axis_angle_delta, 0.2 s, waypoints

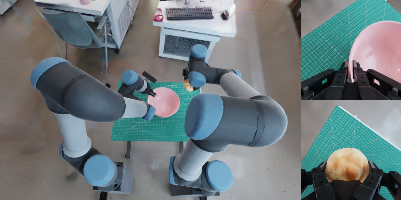R 520 -190 168, 5 -9 -99, -82 -57 1, 69. L 483 37 103, 24 -43 -87, -69 -70 16, 7. Camera -94 49 1002, 51 0 -86, 4 -100 2

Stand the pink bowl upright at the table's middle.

right rotation: -0.50 -0.80 0.33 0.1; gripper: 2.9
left position: 0.4 1.8 0.0; rotation: -0.69 -0.72 -0.08 0.4; gripper: 0.0
